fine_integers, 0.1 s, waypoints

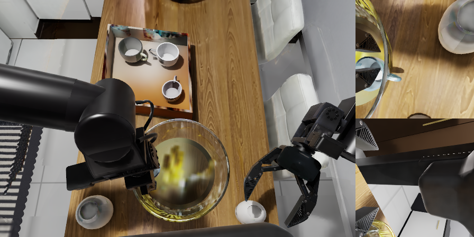R 151 -185 134, -78 51 -37, 55 84 0, 92. L 250 74 49, 2 -9 -100, 98 21 0, 27. Camera 146 8 714, 37 -1 -93, -1 -100 1
15107,-18498,13439,-5623,-18853,-3769,9225,25045,7362,4873,19341,23816,-856,2687

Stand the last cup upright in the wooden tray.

15081,-18465,14710,-5564,-18996,-3760,9290,24863,7325,4619,19361,23810,-899,2792
